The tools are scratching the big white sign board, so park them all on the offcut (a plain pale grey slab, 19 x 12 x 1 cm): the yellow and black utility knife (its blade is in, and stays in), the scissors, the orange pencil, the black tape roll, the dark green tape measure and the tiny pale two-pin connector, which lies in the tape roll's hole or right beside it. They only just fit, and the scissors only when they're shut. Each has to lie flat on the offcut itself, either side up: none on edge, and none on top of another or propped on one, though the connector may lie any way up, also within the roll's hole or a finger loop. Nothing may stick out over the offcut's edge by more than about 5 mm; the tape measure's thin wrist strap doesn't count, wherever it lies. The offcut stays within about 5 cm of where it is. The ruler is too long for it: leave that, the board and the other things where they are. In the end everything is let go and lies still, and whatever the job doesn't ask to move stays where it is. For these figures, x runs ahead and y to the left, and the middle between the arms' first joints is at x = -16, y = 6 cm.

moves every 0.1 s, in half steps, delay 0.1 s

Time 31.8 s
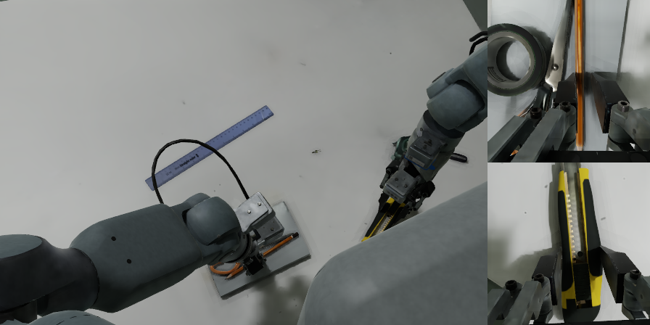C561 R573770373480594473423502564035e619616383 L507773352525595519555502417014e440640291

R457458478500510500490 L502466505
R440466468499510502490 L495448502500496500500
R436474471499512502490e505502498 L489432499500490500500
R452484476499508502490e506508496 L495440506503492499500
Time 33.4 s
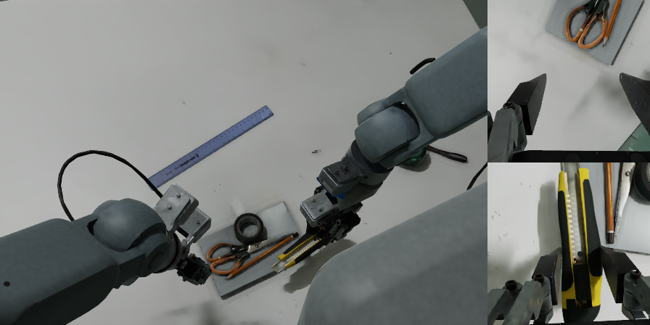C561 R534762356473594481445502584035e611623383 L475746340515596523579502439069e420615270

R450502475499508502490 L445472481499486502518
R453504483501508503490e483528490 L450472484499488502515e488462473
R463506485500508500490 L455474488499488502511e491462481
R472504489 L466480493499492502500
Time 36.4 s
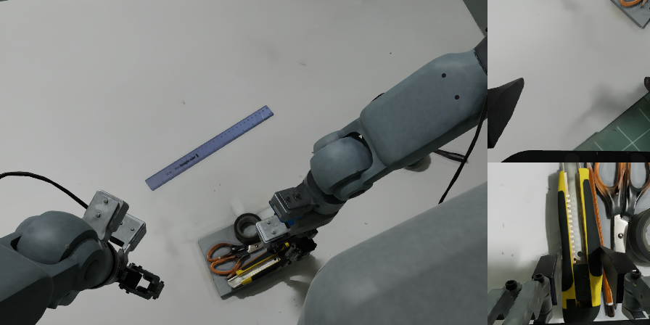C561 R516768349471594484455501589035e599633379 L454737331509597522589502455101e416600259

R503512497
R501508498
R501504498
R500502500e489492504
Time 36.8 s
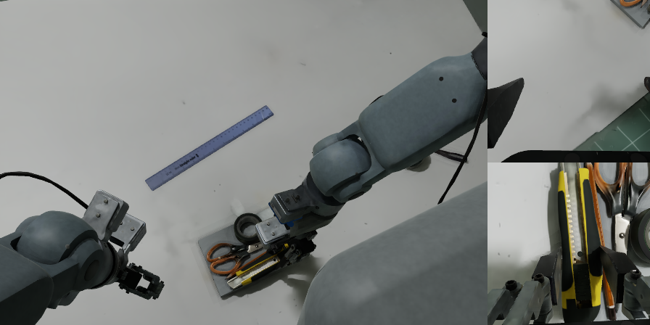C561 R516770349471594484455501589035e598634379 L454737331509597522589502455101e416600259

R500502500e489492506
R500500504
R503500503
hold
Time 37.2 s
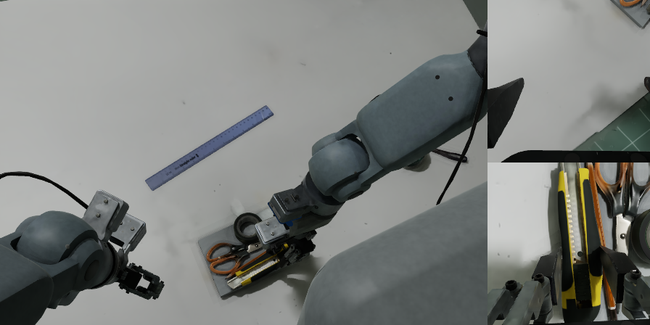C561 R516770349471594484455502589035e597633379 L454737331509597522589502455101e416600259

hold
R504500502
R506500501
R506500501
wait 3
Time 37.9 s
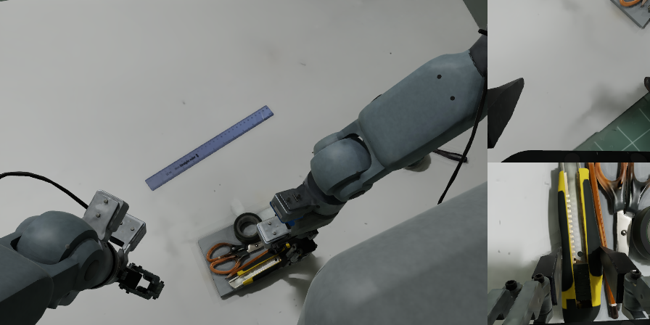C561 R517770349471594484455502589035e597633379 L454737331509597522589502455101e416600259

R500500500500500500514
R500500500500502500508
R500500500500502500506
hold
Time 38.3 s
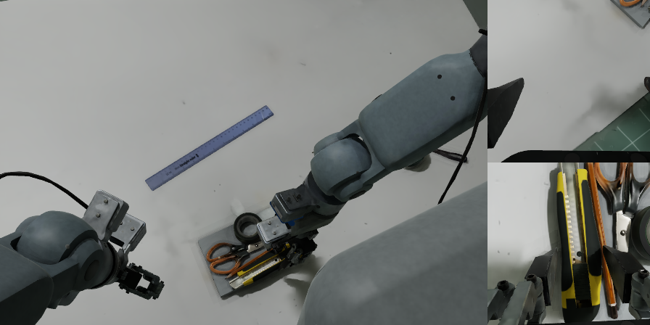C561 R517770349471594484455502589043e597633379 L454737331509597522589502455101e416600259

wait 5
R500496500
R500492500
R499490502
R498486504
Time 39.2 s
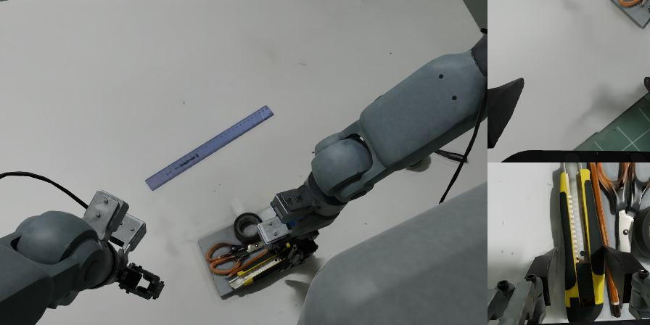C561 R517769349471594484456502590043e598633379 L454737331509597522589502455101e416600259

R498482504
R497476503
R497470503
R508444510503506499500
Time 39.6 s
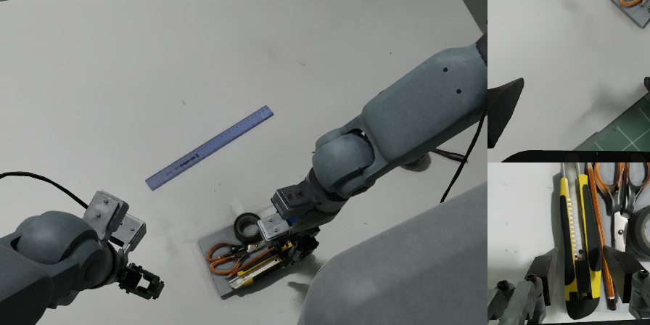C561 R517765349471594484456502590043e600630381 L454737331509597522589502455101e416600259

R521420521504516495500e538444522
R533440533503518495507e538450518
R544474538503514495507
R562498546502516492505
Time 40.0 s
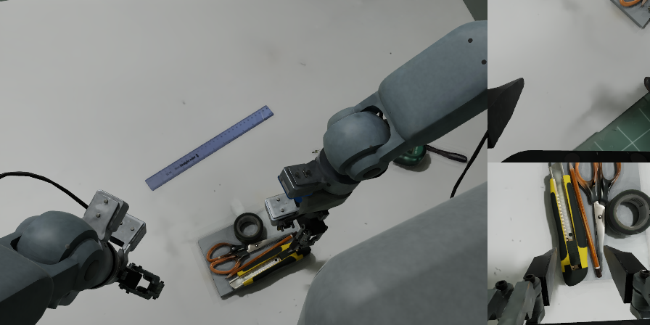C561 R522754354473596489465501594046e606622384 L454737331509597522589502455101e416600259

R540500532502512496500
R536500532502512496506
R545502536501514494506e513474506
R558504551503516493500e517470506
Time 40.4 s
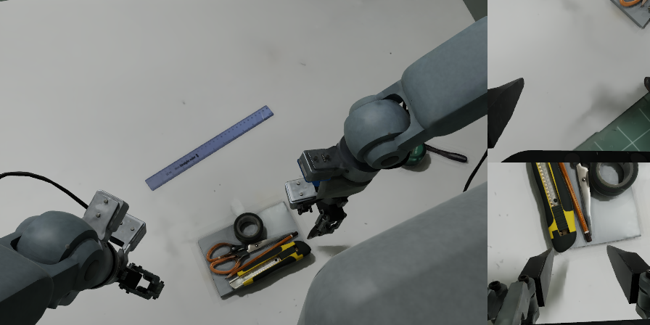C561 R531754361476597492475502597052e613620383 L454737331509597522589502455101e416600259

R539502540504510495500
R541504536503512495506
R547504541501514494506
R560504556502518492500e519476502
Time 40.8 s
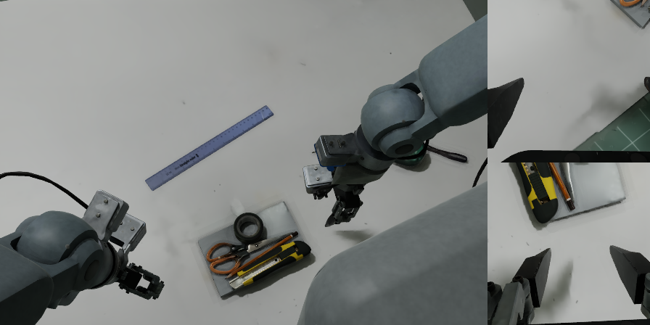C561 R540755369479598495484502599057e616616384 L454737331509597522589502455101e416600259

R541504539501512494500e504476506
R538504537503512495505
R548504544501516494505
R561504554502518492500
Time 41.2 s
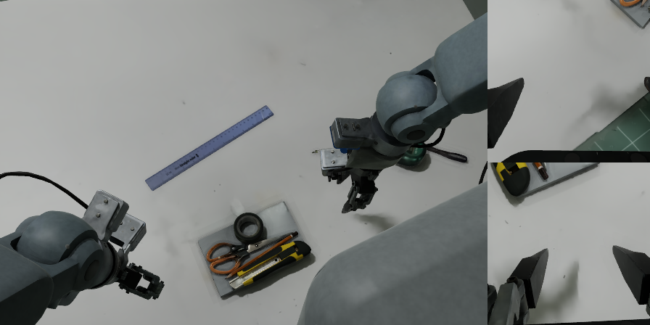C561 R549756376483598497495502600062e619613384 L454737331509597522589502455101e416600259

R541502541503512495500
R539502535500510496506e500482504
R549504542501514494506e502478505
R560504556502516492500
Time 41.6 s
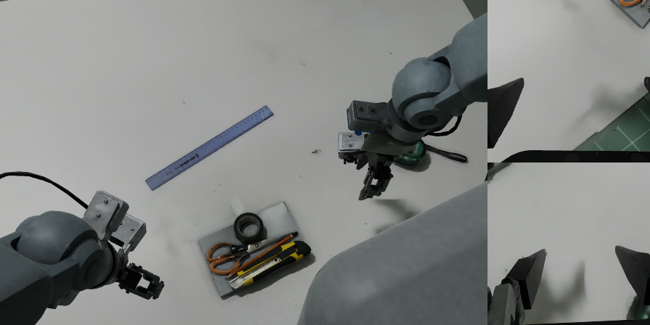C561 R558756384487599499505502600067e623610384 L454737331509597522589502455101e416600259

R540504538501512494500
R541504539501512494506
R548502544501514494506
R561502554499518493500
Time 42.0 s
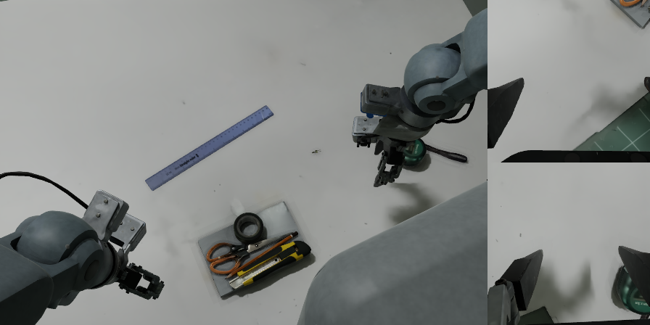C561 R567757392491600500514502599072e624608384 L454737331509597522589502455101e416600259

R541502539500512496500e496484505
R541504539501512494505e490486507
R547504541501514494505
R549502547501514494500
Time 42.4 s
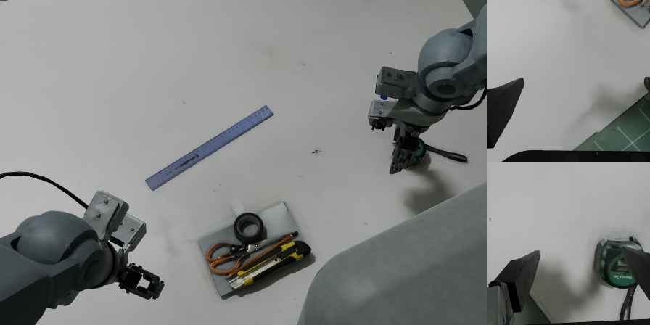C561 R576758399495600500525502597077e625606384 L454737331509597522589502455101e416600259

R544502538498512495500
R523502522499506497500
R522508519499506497500e481494507
R520512514499506497500e476496509
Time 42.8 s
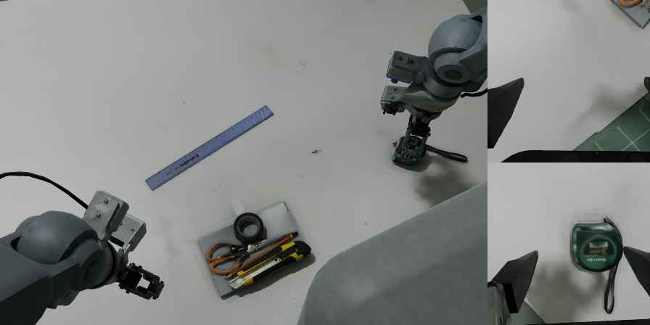C561 R582758405497600499532502595079e626606384 L454737331509597522589502455101e416600259

R520510523502504496500
R514508517501504498500
R510508511499504497500
R509508509
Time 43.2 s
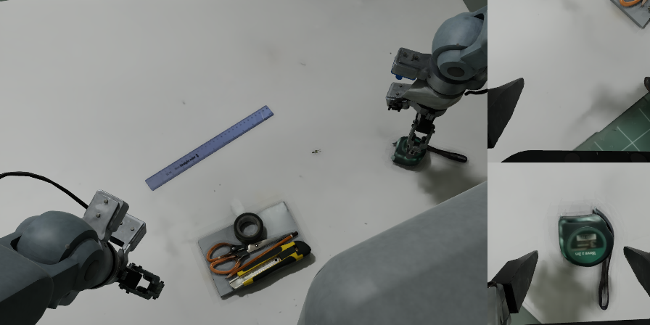C561 R586760408499600499536501593079e623606384 L454737331509597522589502455101e416600259

R508506510501502498500e480498506
R509508509501504498500e479496508
R508504510
R506502511
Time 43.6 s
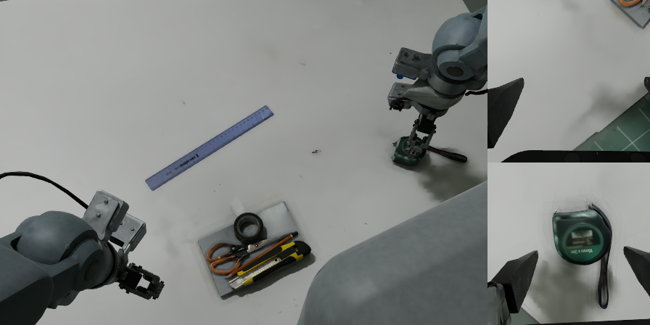C561 R587762409500600499538501593079e620607385 L454737331509597522589502455101e416600259

R501500507
hold
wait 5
R498516499500502500500
R499528497500506500500
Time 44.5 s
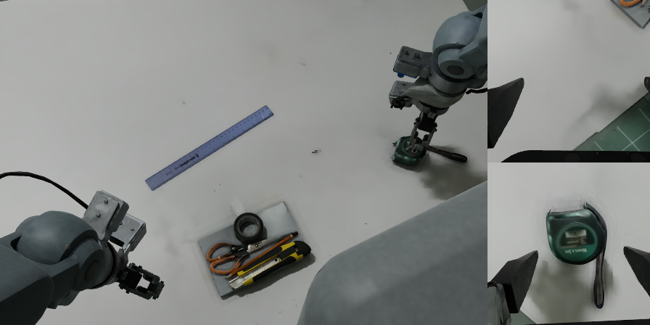C561 R588762410501600499538501592079e620607385 L454737331509597522589502455101e416600259

R499532493500506500500
R501520498
R499516502
R499516502
